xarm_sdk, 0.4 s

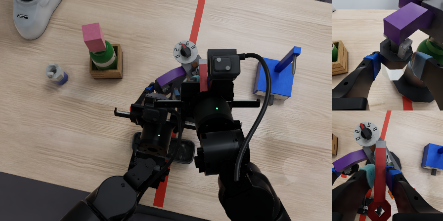R 306 -21 230, 62 10 -78, 19 -98 3, 14. L 305 53 131, 93 2 -37, 2 -100 -1, 36. Camera 128 11 821, 19 4 -98, 19 -98 0
right.set_servo_cartesian([305.9, -21.1, 230.4, 177.9, -38.9, 12.3])
right.set_gripper_position(129)
left.set_servo_cartesian([305.5, 53.0, 131.4, -178.2, -68.3, -0.5])
left.set_gripper_position(331)

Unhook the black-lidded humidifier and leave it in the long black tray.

right.set_servo_cartesian([280.2, -24.7, 249.5, 179.4, -43.5, 10.9])
right.set_gripper_position(0)
left.set_servo_cartesian([306.6, 55.4, 131.2, -178.5, -68.2, 0.3])
left.set_gripper_position(0)
